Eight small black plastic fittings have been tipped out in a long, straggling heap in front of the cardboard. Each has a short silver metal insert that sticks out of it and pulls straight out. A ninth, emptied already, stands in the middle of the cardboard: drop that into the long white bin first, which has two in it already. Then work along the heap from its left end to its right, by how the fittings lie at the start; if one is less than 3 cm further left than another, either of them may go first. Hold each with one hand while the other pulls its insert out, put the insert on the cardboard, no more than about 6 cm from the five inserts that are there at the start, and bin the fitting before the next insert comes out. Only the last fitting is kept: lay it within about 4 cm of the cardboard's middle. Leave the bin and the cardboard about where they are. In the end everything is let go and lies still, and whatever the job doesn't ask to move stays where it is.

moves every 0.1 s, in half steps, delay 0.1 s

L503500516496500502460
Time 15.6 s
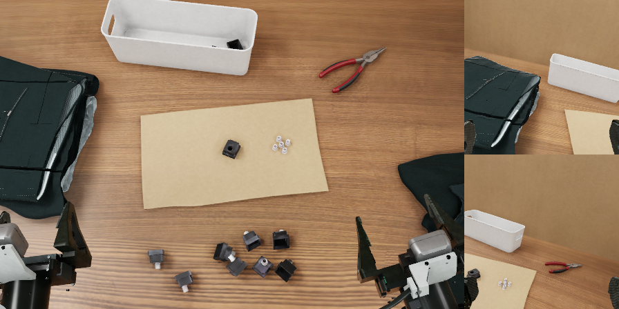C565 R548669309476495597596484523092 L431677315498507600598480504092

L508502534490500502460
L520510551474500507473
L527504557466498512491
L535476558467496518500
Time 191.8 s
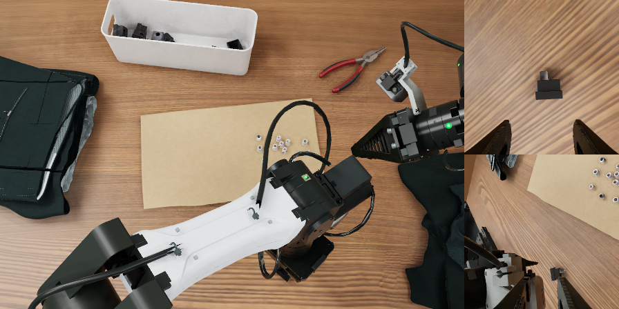C565 R542680335419559500555575538022 L517709305502600501570499429044

L491518484496498506500
L493514488496500506500
L496510492
L496504496
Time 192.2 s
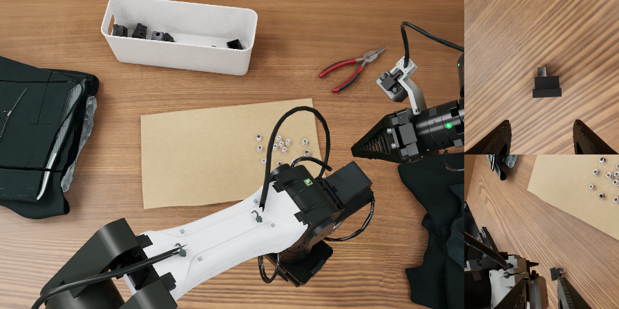C565 R542680335419559500555575538022 L516711303500600499571500429044

L496500498
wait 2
L502516496500494500500
L506532494502488500500
L504530494500490500500
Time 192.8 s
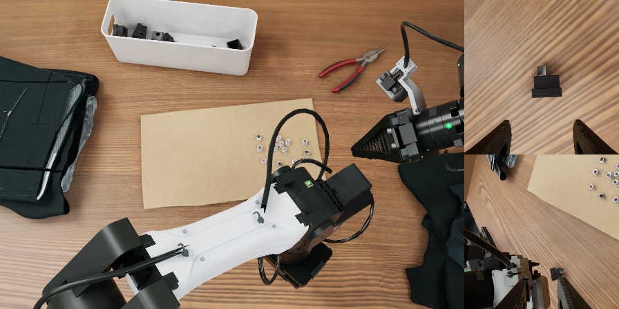C565 R542680335419559500555575538022 L516714302500600499572500431044

L502532496500492502500
L502528500500494500500
L502530500
L500526498
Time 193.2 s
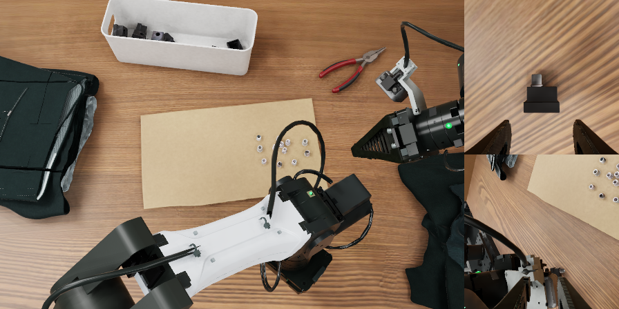C565 R542680334419559500555575538022 L516719302499600499574500433044

L502520500
L502516502
L504518502
L502520500
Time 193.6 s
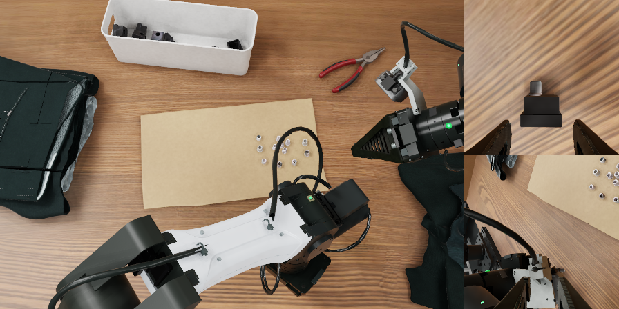C565 R542680334419559500555575538022 L516721302499600499575500434044

L500520500
L500512500
L502506502
L502502502
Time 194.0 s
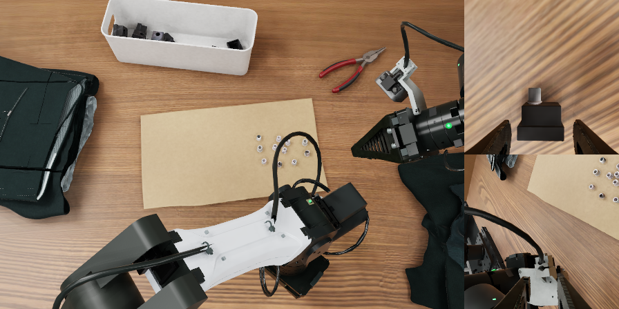C565 R542680334419559500555575538022 L516724301498600499575500434044

L504502502
L504502502
L504502502
hold
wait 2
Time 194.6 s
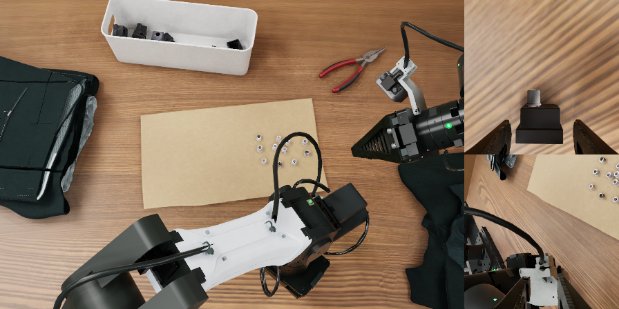C565 R542680334419559500555575538022 L517724301499600499575500434044

L500500502500498500460
L500500502500498500460
L500500502500498500476
L500498502502500500476
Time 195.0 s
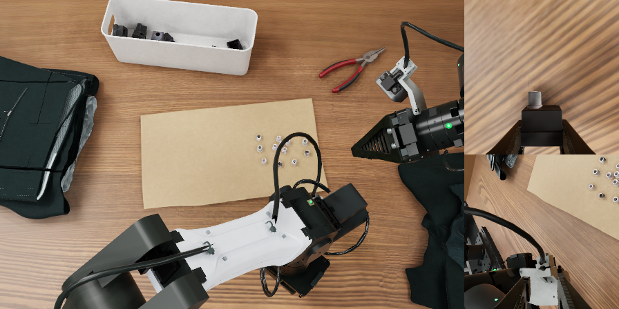C565 R542680334419559500555575538022 L516724301499600499575500434026

L502498502502500500476
L500482500
L502464500
L504442502
L510420510504500492490
L513408525511506479490
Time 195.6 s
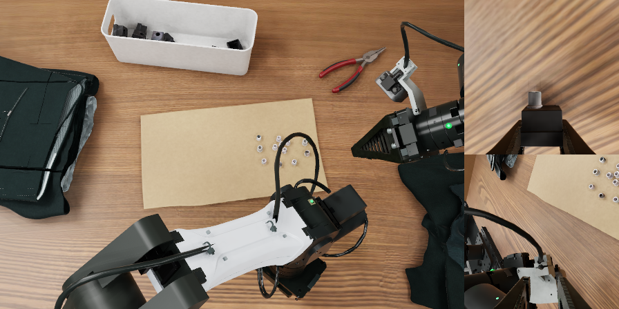C565 R542680334419559500555575538022 L514722300494600496575502434026

L508402536515510471490
R486502505 L494406544520516463490
R474504509498498502500 L474422547520522459490
R453506512494494504500 L458440544520526461490
